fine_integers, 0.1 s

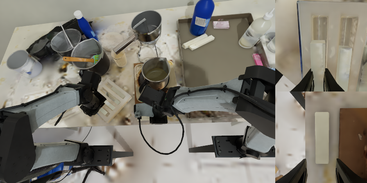R 151 22 46, 0 32 -95, 100 -1 0, 42. L 217 282 56, 11 13 -99, 74 -68 -1, 17. Camera -8 8 727, 39 10 -92, -5 -99 -14
15090,2238,4564,-20556,-20308,-3440,4233,21738,28165,5594,-28001,-12310,-2320,1701

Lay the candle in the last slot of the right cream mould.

15073,2251,4575,-20546,-20301,-3437,4246,21726,28168,5577,-28001,-12310,-2320,252
